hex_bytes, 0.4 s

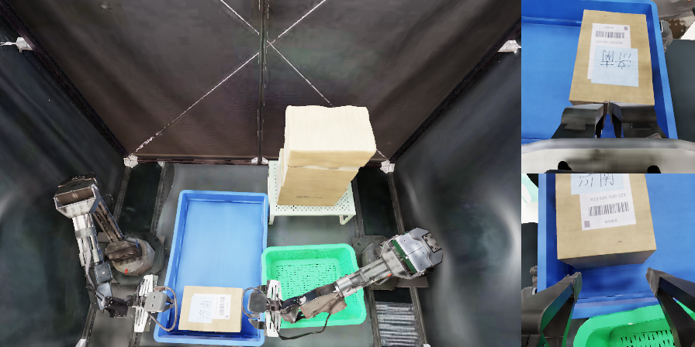R -9 984 -1, -68 73 0, 8 7 99, 64. L -266 981 9, 65 76 -4, 0 -5 -100, 0. Camera 1139, 2 90 44, 100 -2 0

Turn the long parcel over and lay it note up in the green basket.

88D968338AB3756D72000B306A66DE736793302FFF
